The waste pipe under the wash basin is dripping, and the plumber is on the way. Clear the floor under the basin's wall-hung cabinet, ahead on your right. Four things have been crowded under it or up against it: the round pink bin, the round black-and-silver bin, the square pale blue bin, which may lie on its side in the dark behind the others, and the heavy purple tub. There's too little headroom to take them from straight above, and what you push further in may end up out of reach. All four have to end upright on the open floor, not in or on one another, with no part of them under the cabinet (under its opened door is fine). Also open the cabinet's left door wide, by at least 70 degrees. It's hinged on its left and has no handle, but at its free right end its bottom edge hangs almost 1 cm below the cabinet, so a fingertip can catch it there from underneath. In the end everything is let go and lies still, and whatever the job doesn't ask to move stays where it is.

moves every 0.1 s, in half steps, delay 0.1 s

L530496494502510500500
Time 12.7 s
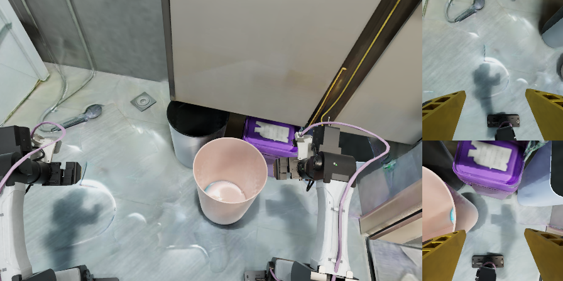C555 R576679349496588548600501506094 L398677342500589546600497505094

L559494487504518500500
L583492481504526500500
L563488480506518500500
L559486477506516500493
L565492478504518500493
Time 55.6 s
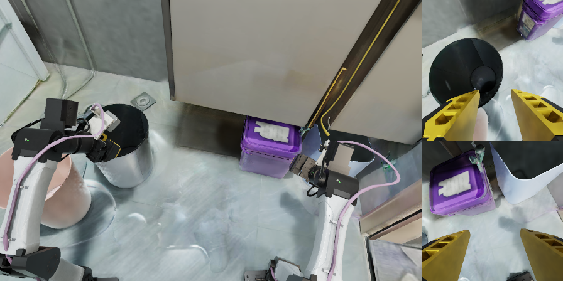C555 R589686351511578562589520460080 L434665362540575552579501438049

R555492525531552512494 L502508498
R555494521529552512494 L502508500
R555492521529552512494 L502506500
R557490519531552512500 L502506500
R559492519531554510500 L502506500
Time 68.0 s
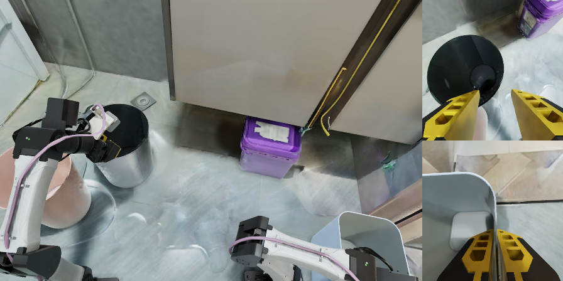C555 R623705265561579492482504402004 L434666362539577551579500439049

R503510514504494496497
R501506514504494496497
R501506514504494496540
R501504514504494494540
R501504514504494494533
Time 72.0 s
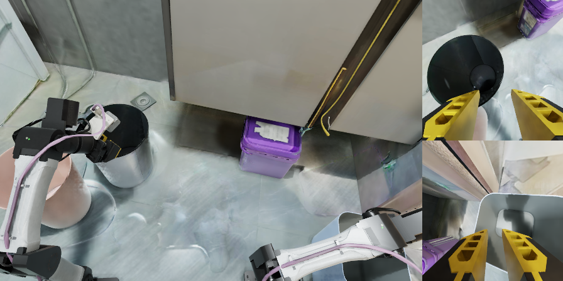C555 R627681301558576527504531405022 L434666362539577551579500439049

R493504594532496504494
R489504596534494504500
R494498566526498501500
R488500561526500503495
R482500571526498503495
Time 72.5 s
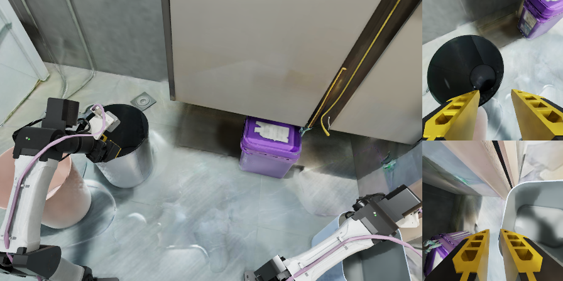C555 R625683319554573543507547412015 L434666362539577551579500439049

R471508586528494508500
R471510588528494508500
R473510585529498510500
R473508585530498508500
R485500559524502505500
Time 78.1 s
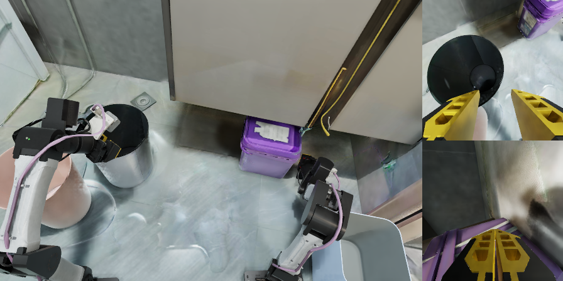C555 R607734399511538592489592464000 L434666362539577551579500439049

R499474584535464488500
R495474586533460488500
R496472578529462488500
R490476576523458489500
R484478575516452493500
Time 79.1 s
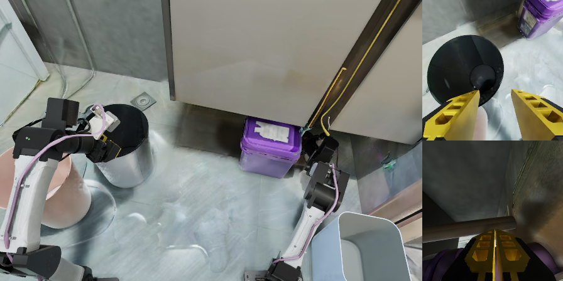C555 R606731430469514594504599487000 L434666362539577551579500439049

R434516528494440500500
R425518518492442500500
R416518497492452502500
R415516483492462502500
R406512471496464502500
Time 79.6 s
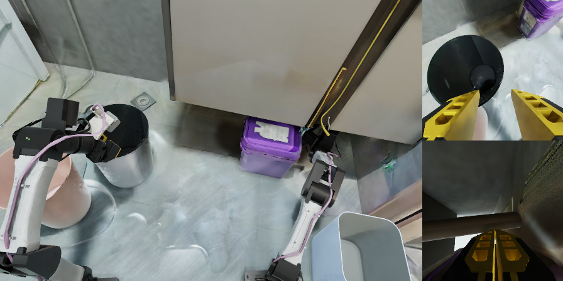C555 R601731437447515583509599487000 L434666362539577551579500439049

R386504467498460502500
R366498464498456504500
R350480465500452504500
R359468472504454502500
R351462470506452502500
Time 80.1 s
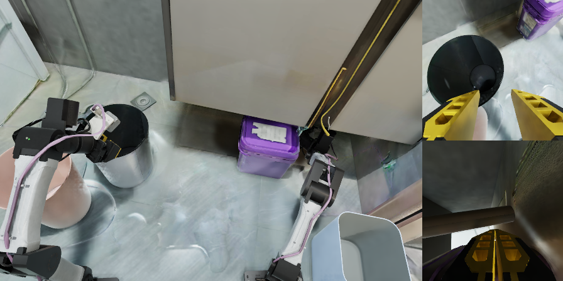C555 R596736434444519580509598483000 L434666362539577551579500439049

R350456465508450502500
R348454459508450504500
R368452462508454504500
R364450460510452505500
R356450456510450505500
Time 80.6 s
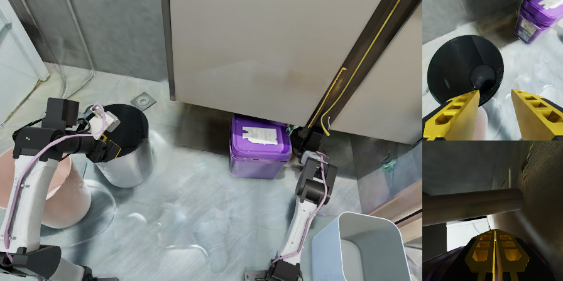C555 R584736433437520575510598482000 L434666362539577551579500439049

R347450447510450505500
R364450452510452505500
R357450448512450505500
R353452444512450505500
R373454445510454507500
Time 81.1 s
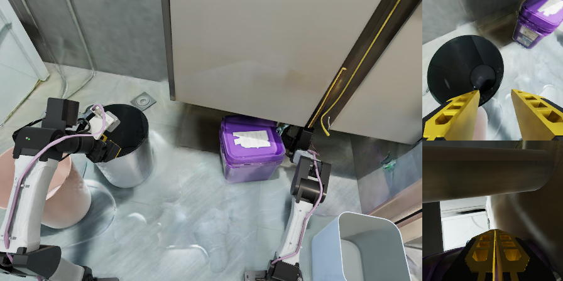C555 R569736429429521567513598483000 L434666362539577551579500439049

R365454440510452507500
R357456436510450507500
R371458437510454507500
R366458432508452508500
R362458426508450508500
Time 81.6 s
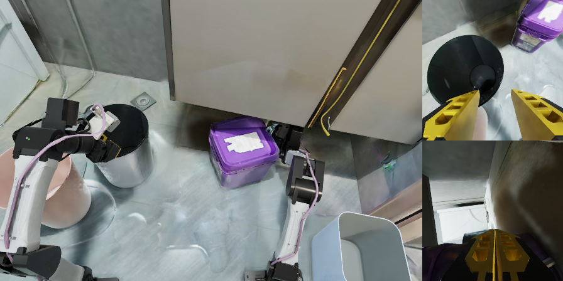C555 R558735425423521561515598485000 L434666362539577551579500439049

R378458429508454508500
R372458423508454508500
R369458416508454508500
R382458423508456508500
R381456417510460509500
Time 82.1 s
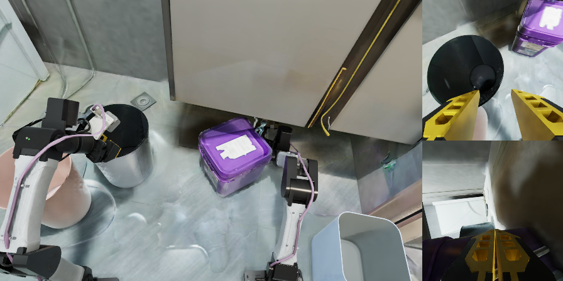C555 R543735418417521552516598486000 L434666362539577551579500439049

R379456411510462509500
R394458418510468509500
R391456416510468509500
R389456416510472509500
R406456425510474507500
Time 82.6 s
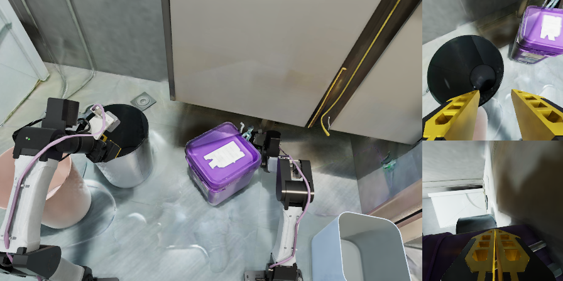C555 R531735409413520546516598487000 L434666362539577551579500439049

R400456420510474507500
R397458416510474507500
R408458423510476507500
R401460416510474507500
R397460412510474507500
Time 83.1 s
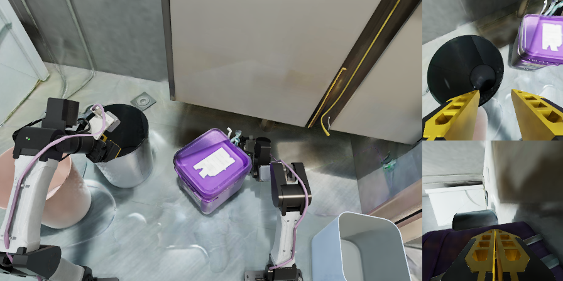C555 R521735400413520545516598487000 L434666362539577551579500439049

R410462421510476507500
R405460416510474507500
R403460414512476505500
R416462423512478505500
R411462417512476505500
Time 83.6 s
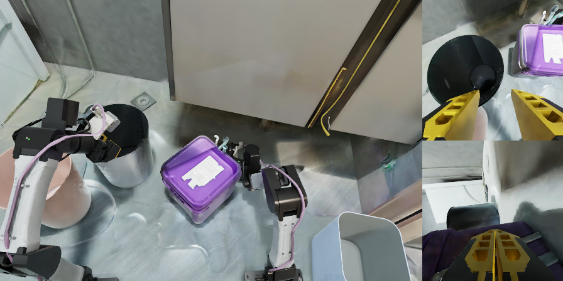C555 R510734391412520543516598487000 L434666362539577551579500439049

R405462412512476505500
R418462421512478505500
R413460417514478505500
R413460417514478505500
R422462425514480505500
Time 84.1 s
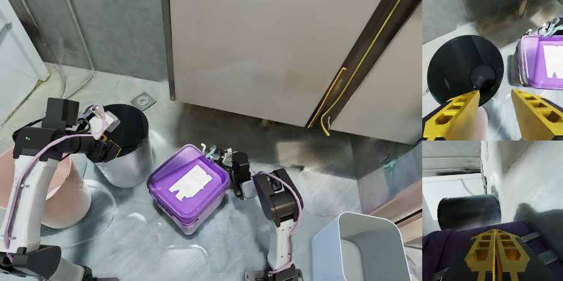C555 R497734380411521540516598486000 L434666362539577551579500439049

R437460440516480507500
R456458455516482507500
R483464479516490507500
R498468492514496505500
R506470500514498505500
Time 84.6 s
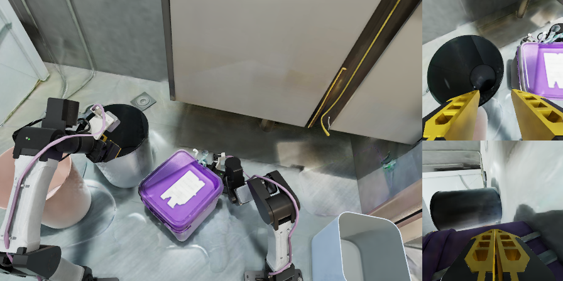C555 R492734376410520539516598486000 L434666362539577551579500439050

R506472500514498505500
R510474505512500503500
R512478507512502503500
R515482511510504503500
R519484513510506503500
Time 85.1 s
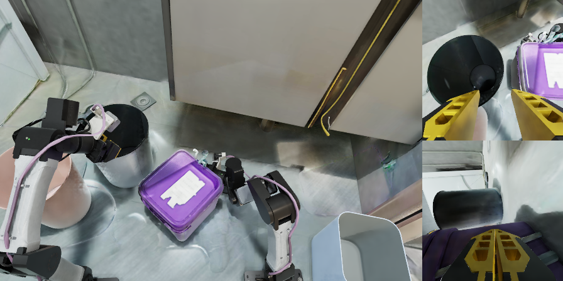C555 R492733376410518540515598489000 L434666362539577551579500439050

R519486515508506502500
R519490515506508500500
R519492517506508500500
R515492513504506500500
R512492509504504500500
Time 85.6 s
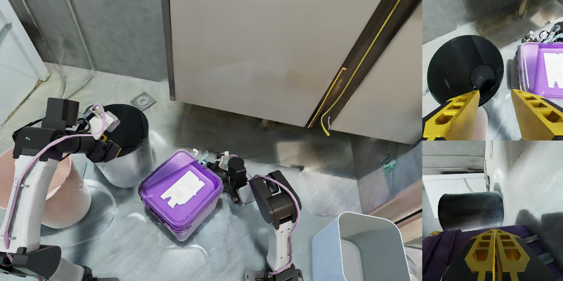C555 R495733378411517543514599490000 L434666362539577551579500439050

R508494504
R506494504
R506492504
R506492504
R506492504
R506494504
R506494504
R506494504
R506494504
R506494504
R504494502
R502494500
R500496498
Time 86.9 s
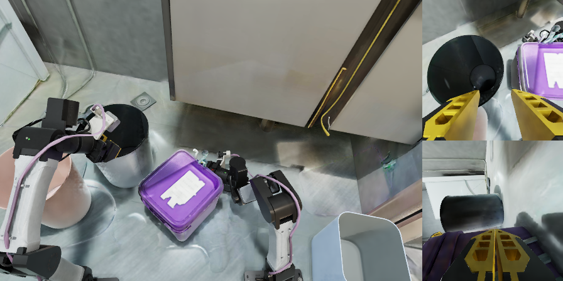C555 R496732379412517545514599490000 L434666362539577551579500439050

R500496498
R500496498
R498496500
R500496500
R500496500
R498496500
R498496500
R500496500
R525492513504508500500
R552488529506518500500
R560488533508522500500
R568478538510524501514
R566468536512526503506
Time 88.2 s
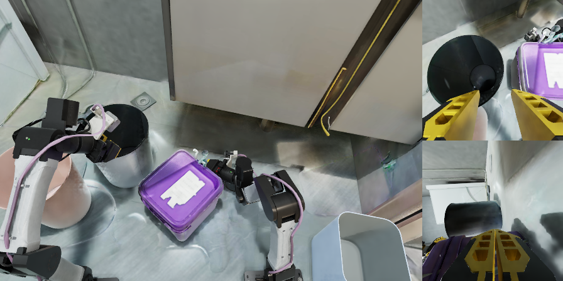C555 R504733383417517553513599490001 L434666362539577551579500439050

R560464531512524503500
R567444524518530503500
R571424516524536503506
R570402500530540504515
R569388492536542506513
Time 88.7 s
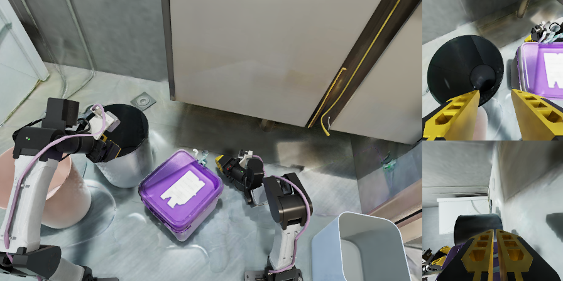C555 R517729387428513568512599493008 L434666362539577551579500439050

R563382486538544506515
R563384484538546506510
R565388484536546506515
R567388482534546504510
R567392480534548504515
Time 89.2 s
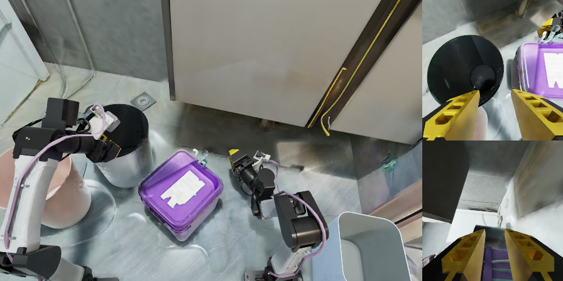C555 R528712385446498584510599509031 L434666362539577551579500439050

R567394476534548502511
R568400474532548502515
R566404472530546502510
R566404472530546502515
R566406470530548500510
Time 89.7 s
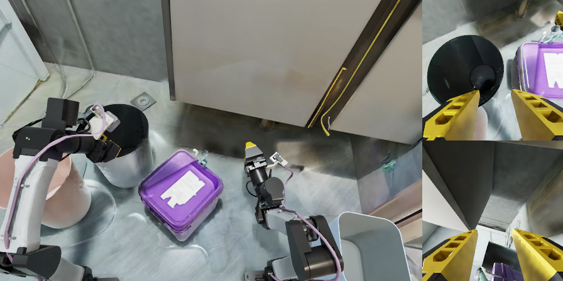C555 R541690380475476594512595528058 L434666362539577551579500439050

R566410470528548500515
R566412468526548499510
R566412466526548499515
R564408466528548500510
R564402468530546500515
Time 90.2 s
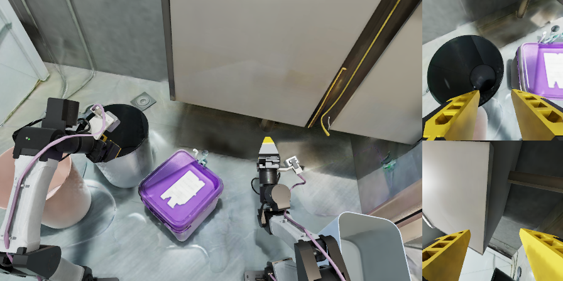C555 R554674376503459591521589540081 L434666362539577551579500439050

R564392468530546500510
R544416474524534499506
R525442479516520499500
R511472491506510498500
R502484496502506498500
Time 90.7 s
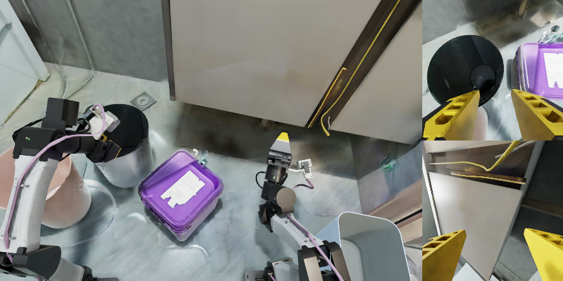C555 R563661372522446582529583547094 L434666362539577551579500439050

R500484498
R498484498
R498484500
R496486500
R496486500
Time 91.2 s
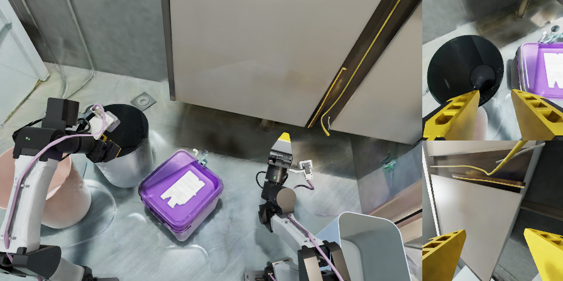C555 R564661371524446581530583547094 L434666362539577551579500439050

R494486500
R494486502
R494486502
R496486502
R494486502
R500484530
R507482560
R504484562
R500486570500494496500
R498480572502492496500
R497478560502492498500
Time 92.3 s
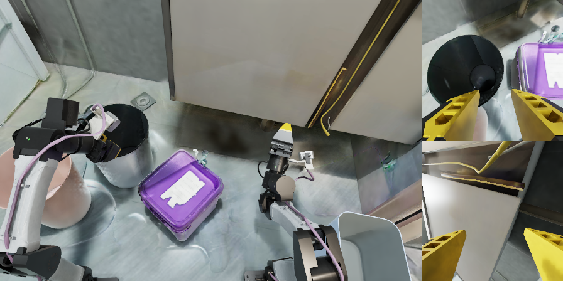C555 R567660381527446580532583545094 L434666362539577551579500439050

R490466539502490496500
R487454519504490496500
R487444515504492496500
R487440511502492496500
R485460509498492496500
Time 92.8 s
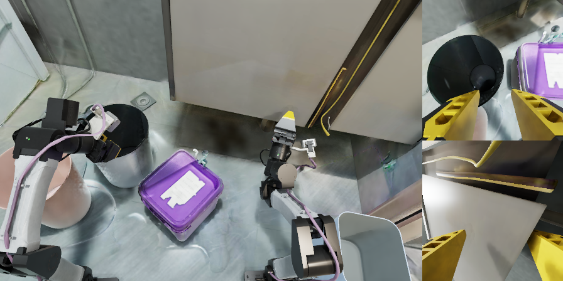C555 R568654387526443578531581549094 L434666362539577551579500439050

R488464501500492496500
R487462485506492496500
R486456473508492494500
R483460455512494495500
R480464437514494495500
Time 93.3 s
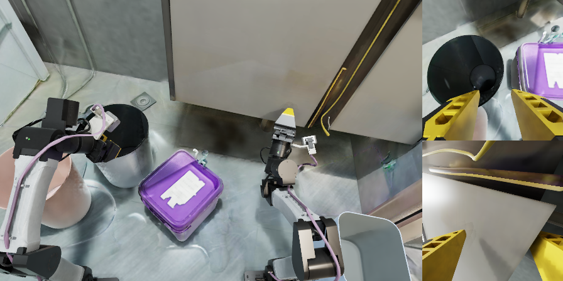C555 R568653388525446580532583546094 L434666362539577551579500439050

R478466421518496495500
R479468413518496495500
R479472409516498495500
R481474407516500495500
R487476405514502495500
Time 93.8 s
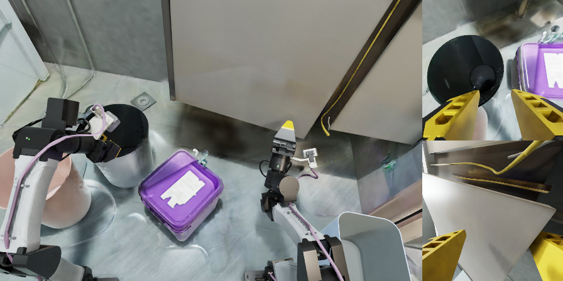C555 R565653375523443579532581550094 L434666362539577551579500439050

R491478403512506497500
R506480400508508496500
R520482403506510498500
R537484410500510498500
R544490422496510500500
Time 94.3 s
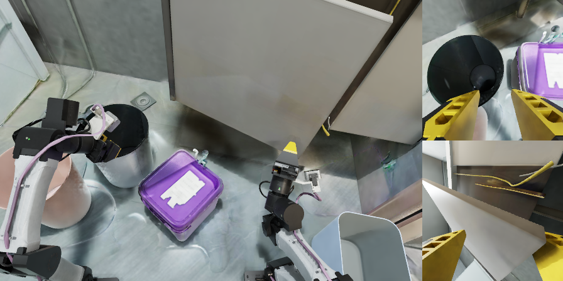C555 R565651357524438575532578554094 L434666362539577551579500439050

R530502460490506497500
R525516481482502497500
R520526497478498497500
R520528497476496497500
R506526504478492497500
